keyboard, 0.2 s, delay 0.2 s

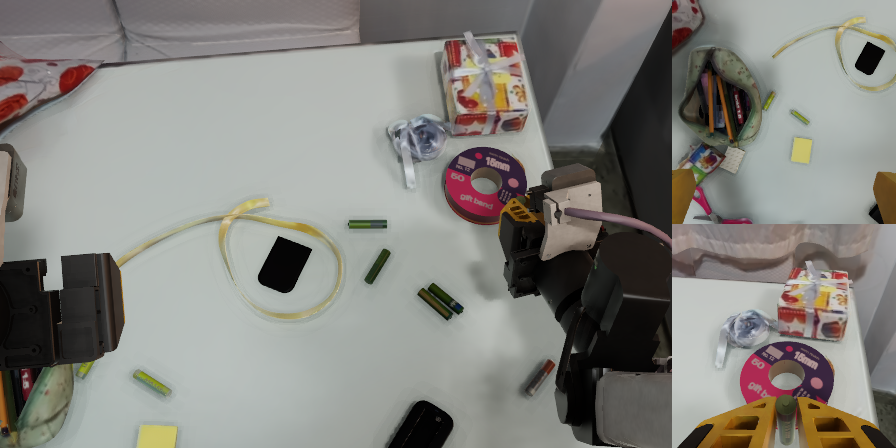R 192 697 383, -25 30 92, 96 0 26, 9. L -214 485 193, -4 90 44, 100 0 10, 94. Camera 786, 0 89 46, 100 0 0

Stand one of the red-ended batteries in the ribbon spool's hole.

R> a5 r1 w25 i1 x6
